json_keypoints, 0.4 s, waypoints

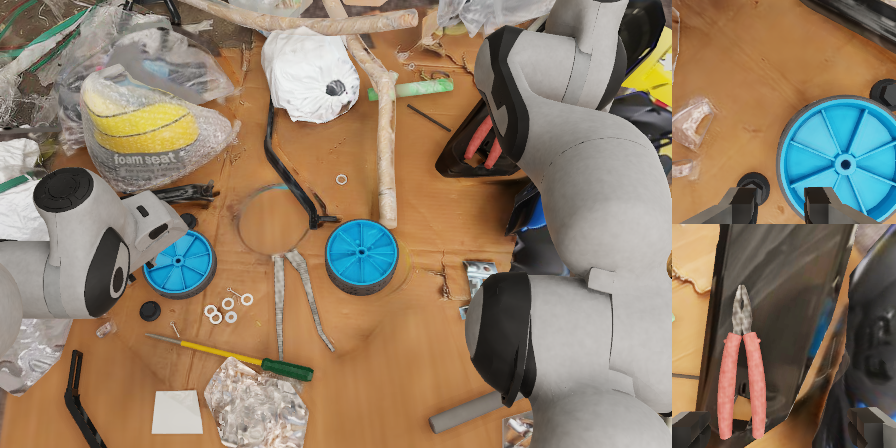R 755 -467 157, 4 -4 -100, -54 -84 1, 77. L 537 210 88, 0 0 -100, 59 -81 0, 25. Camera 200 -88 973, 41 -3 -91, -7 -100 0
{"right": {"points": [750.7, -462.9, 277.1, 781.6, -426.3, 156.7, 729.0, -508.4, 157.8]}, "left": {"points": [536.9, 210.9, 208.5, 550.3, 192.2, 88.5, 523.4, 228.7, 88.4]}}

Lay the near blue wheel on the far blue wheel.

{"right": {"points": [750.8, -462.7, 277.1, 781.9, -426.0, 156.7, 729.0, -508.5, 157.8]}, "left": {"points": [537.1, 211.1, 149.3, 550.4, 192.8, 29.4, 523.7, 229.0, 29.3]}}
